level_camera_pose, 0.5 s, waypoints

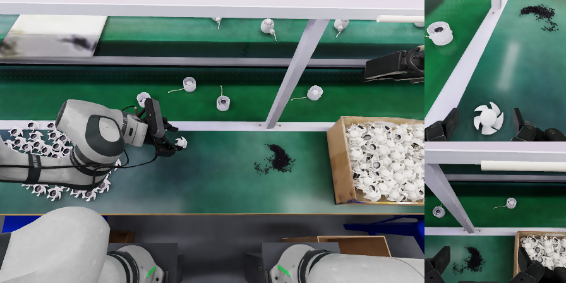R 330 304 278, 0 86 52, 100 1 -2, 89. L -106 679 328, 67 73 17, 27 -2 -96, 74. Camera 720, 2 90 43, 100 -2 0
R582576319500586552600501498089 L474670332567573517527498404074

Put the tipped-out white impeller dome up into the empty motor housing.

L475669332566573516524500403074
